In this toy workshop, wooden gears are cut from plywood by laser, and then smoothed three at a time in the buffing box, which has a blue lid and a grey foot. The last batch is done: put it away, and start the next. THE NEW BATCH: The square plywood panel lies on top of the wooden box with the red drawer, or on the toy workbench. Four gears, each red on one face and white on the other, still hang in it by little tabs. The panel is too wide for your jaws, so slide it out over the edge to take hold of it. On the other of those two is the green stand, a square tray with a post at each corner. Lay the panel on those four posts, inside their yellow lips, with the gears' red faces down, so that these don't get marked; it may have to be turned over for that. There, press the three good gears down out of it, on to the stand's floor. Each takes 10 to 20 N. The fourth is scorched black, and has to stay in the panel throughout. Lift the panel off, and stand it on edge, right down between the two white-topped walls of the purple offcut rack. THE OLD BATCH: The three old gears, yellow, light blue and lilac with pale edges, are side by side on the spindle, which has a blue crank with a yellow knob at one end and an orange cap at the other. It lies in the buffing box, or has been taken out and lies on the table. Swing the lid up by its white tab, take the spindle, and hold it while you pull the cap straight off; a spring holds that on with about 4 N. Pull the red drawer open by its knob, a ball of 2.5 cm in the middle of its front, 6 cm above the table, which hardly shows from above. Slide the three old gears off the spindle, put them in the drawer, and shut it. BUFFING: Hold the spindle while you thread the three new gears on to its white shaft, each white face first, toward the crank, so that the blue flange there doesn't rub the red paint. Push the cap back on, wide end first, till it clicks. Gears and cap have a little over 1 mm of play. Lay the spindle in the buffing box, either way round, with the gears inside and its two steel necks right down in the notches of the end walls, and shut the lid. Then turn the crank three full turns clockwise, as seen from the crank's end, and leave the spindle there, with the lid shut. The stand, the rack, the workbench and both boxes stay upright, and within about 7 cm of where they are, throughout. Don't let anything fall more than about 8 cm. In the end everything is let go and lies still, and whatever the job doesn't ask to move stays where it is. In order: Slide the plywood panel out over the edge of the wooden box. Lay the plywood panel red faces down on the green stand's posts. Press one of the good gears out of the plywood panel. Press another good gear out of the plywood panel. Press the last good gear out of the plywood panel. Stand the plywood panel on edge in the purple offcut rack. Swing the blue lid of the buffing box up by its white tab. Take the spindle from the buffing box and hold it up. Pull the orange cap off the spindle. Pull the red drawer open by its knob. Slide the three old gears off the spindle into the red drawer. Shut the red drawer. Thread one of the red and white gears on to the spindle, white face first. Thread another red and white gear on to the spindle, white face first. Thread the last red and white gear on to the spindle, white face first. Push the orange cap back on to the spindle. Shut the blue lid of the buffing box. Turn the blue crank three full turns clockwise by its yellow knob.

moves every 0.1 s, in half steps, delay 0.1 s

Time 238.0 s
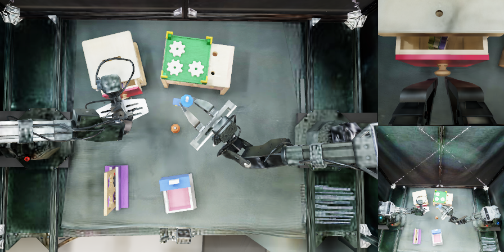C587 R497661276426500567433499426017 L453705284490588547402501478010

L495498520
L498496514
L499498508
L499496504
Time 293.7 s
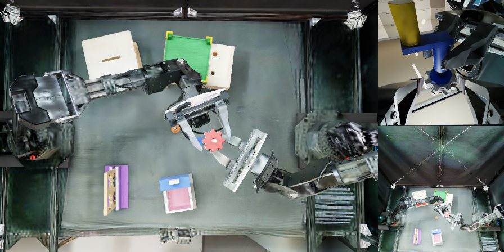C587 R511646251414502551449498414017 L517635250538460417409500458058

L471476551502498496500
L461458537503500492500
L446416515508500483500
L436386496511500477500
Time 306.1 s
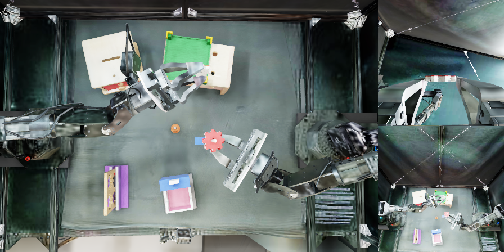C587 R511646251414502551449498414017 L512627288585486551521597491045

L506438469551502498490
L506442471551500498490
L506446472551500496490
L506450471551500496490
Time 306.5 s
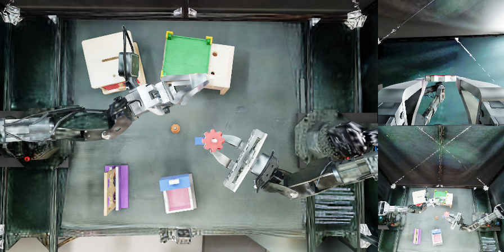C587 R511646251414502551449498414017 L513621283586475544519596519045

L506456472551498498490
L507460475551496498490
L508462473551498496490
L508462473551498496490
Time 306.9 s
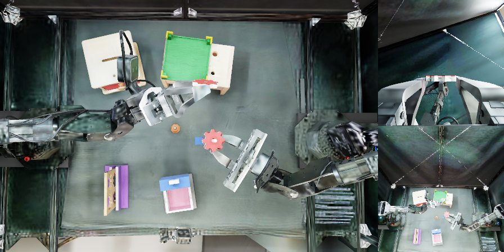C587 R511646251414502551449498414017 L514617279587465536517588545045

L507466475551496496490
L509470479549494496490
L509470477549496496490
L509472475551496494490
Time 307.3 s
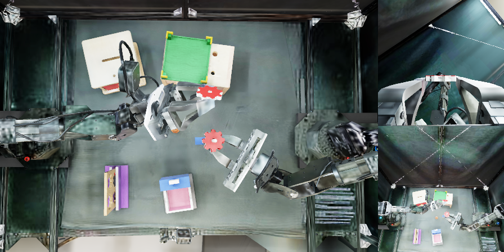C587 R511646251414502551449498414017 L516615274587457525515572568045

L509476475551496494490
L507476477549496492490
L507478475549496492490
L508482471549496492490
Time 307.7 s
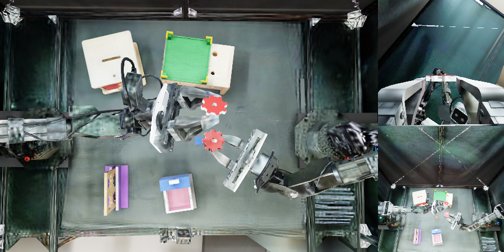C587 R511646251414502551449498414017 L518614268587452512515549586045

L508488467549498492490
L507488463550500490490
L505492462546500490490
L503490464540500489490
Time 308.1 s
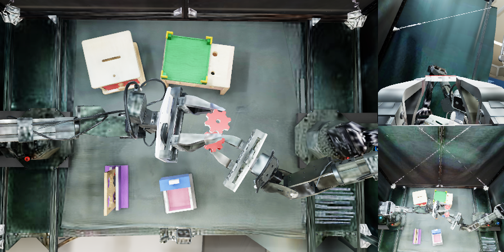C587 R511646251414502551449498414017 L519616261586449497516522596045

L502490470532500490490
L501494478523500493490
L498494484515500492490
L498496488511500493490
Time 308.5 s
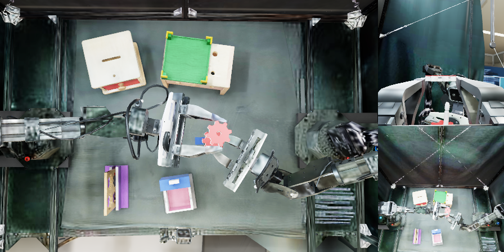C587 R511646251414502551449498414017 L520617256585449488517505598045

L497500490509502495490
L499504490508502497490
L499504492506500497490
L497504494507498495490
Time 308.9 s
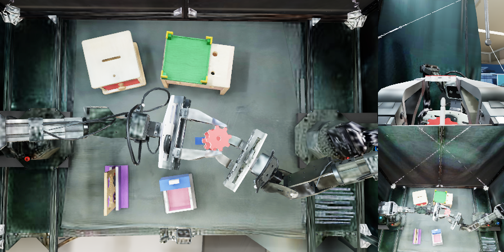C587 R511646251414502551449498414017 L520619254584448484519501598045

L497498496505500495490
L496494498
L498492502
L498492504
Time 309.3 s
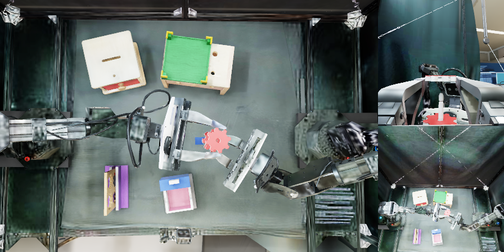C587 R511646251414502551449498414017 L520620253584448483519498598045

L498492504
L498490504
L498490504
L498490504
L498490504
L498490504
L498490504
L498490504
L498492502
L498494502
L500494502
L500494502
L498494502
L498492502
L500494502
L498492500
L498492502
L500494502
L500496500
L500496500
L498492502
L498500500502498500490
L498506502
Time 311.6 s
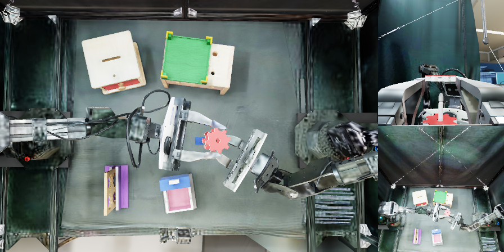C587 R511646251414502551449498414017 L520620253583448483519498598045

L498512502504500502490
L496516501
L496520501
L499516506
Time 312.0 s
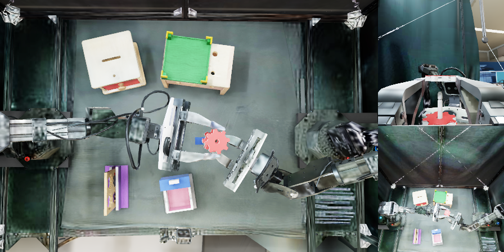C587 R511646251414502551449498414017 L520621252583448482519496598045

L501514506
L501514506
L501512504
L501510506
L501510506
L501512504
L501512506
L501512504
L501510504
L501512506
L501512506
L501510506
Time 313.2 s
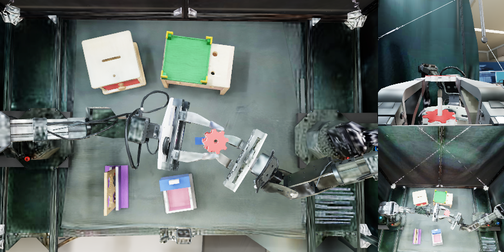C587 R511646251414502551449498414017 L519622252583448482519496598045

L502508502
L502506502
hold
hold
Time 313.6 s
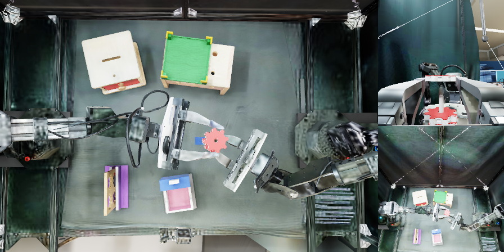C587 R511646251414502551449498414017 L519623253584448482519496598045

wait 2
L502506500502500498490
L502514498504500499490
L502512496
L502512498
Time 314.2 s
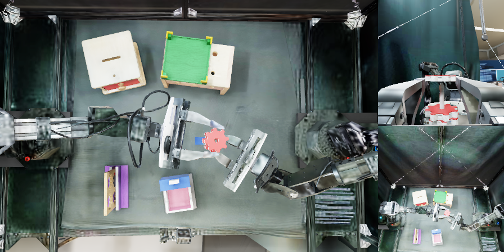C587 R511646251414502551449498414017 L520624253583448481519495598045

L500512498
L500516498
L500518498
L500520500
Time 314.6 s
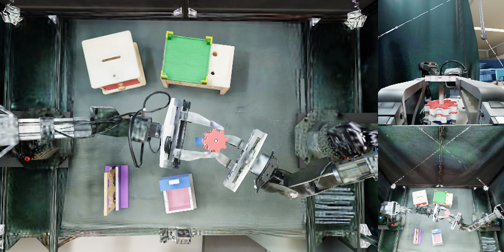C587 R511646251414502551449498414017 L520626253583448481519494598045

L500520500
L500512500
L502508500
hold
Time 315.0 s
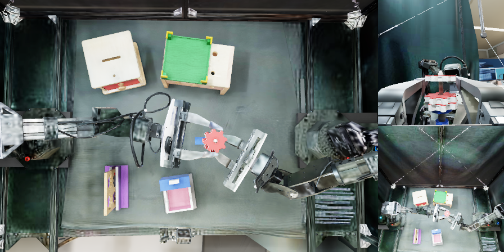C587 R511646251414502551449498414017 L520629253583448481519494598045

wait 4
L500500500
hold
hold
hold
L500500500500500500514
L500498500500500500514
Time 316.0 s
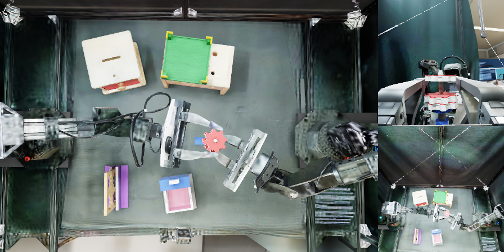C587 R511646251414502551449498414017 L520629253583448481519494598045

L500502500500500500512
hold
hold
L498496498
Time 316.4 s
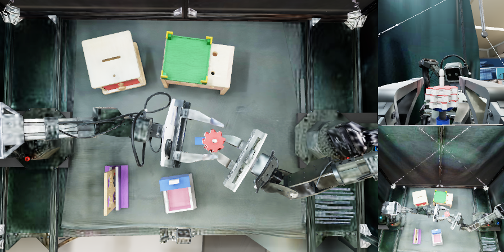C587 R511646251414502550450498414017 L520629253584448481518494598058

L498496498
L469496504
L440498510
L444488511
L440494514501500504500
L432504513500500512500
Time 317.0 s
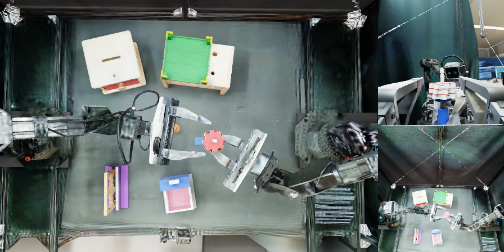C587 R511646251414502550450498414017 L513631254584450481518494598058

L448502511501500510500
L460516511503498521500
L464532510504498533500
L462546513505496539500
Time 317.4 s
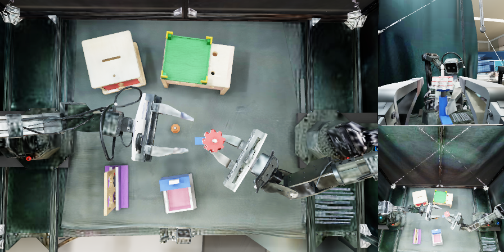C587 R511646251414502551449498414017 L504633256589459481518495598058

L462558515505494543500
L462570513505494541495
L464576514505496541495
L474558511502498529500
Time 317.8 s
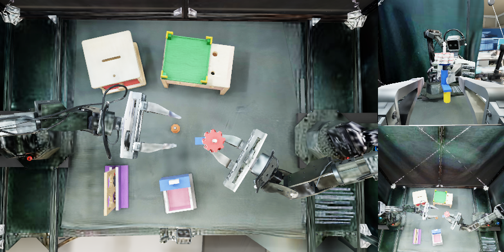C587 R511646251414502551449498414017 L498644258597484483517497599055

L476558511503498527500
L477568507503498527500
L474576511504496529500
L477578509503496527500
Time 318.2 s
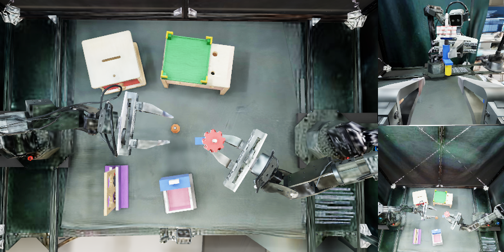C587 R511646251414502551449498414017 L493656260599502484516498599054

L476578511503496527500
L477584509503498527500
L485560506502498518500
L485564506500498518495
